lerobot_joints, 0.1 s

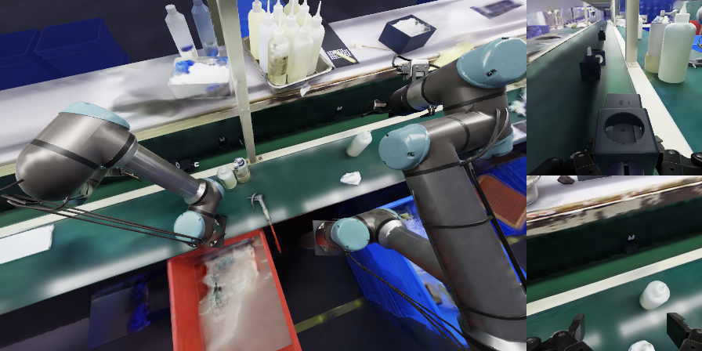R joints -72 -54 -111 -77 82 -165, 377 -359 424, 49 1 -87, 2 -100 1, 87. L joints -14 -118 -109 -102 61 -17, 335 551 51, 29 -84 -46, -95 -32 0, 58. Camera -67 4 873, 41 4 -91, 4 -100 -2
{"right_j1.pos": -71.6, "right_j2.pos": -53.9, "right_j3.pos": -111.3, "right_j4.pos": -76.9, "right_j5.pos": 81.7, "right_j6.pos": -164.9, "right_grip.pos": 100, "left_j1.pos": -14.1, "left_j2.pos": -118.0, "left_j3.pos": -108.6, "left_j4.pos": -102.1, "left_j5.pos": 60.8, "left_j6.pos": -16.6, "left_grip.pos": 67}

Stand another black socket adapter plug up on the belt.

{"right_j1.pos": -71.6, "right_j2.pos": -53.9, "right_j3.pos": -111.3, "right_j4.pos": -76.9, "right_j5.pos": 81.7, "right_j6.pos": -164.9, "right_grip.pos": 100, "left_j1.pos": -13.7, "left_j2.pos": -119.5, "left_j3.pos": -106.2, "left_j4.pos": -106.5, "left_j5.pos": 60.3, "left_j6.pos": -14.5, "left_grip.pos": 21}
